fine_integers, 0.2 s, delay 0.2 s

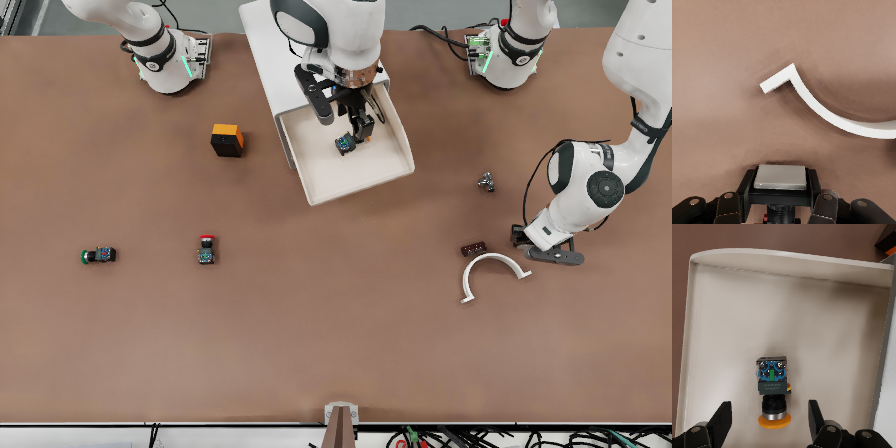R 375 32 311, -1 -2 -100, -89 -45 2, 67. L 560 504 20, 0 0 -100, -16 -99 0, 47. Camera 877 14 1062, -34 -2 -94, 0 100 -2
37488,3191,31080,26588,-16342,31,6737,56002,50423,2027,31274,-2586,74,4749

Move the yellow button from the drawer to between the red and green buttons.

37970,1829,28623,26772,-16426,-26,6781,56002,50423,2027,31275,-2590,44,817
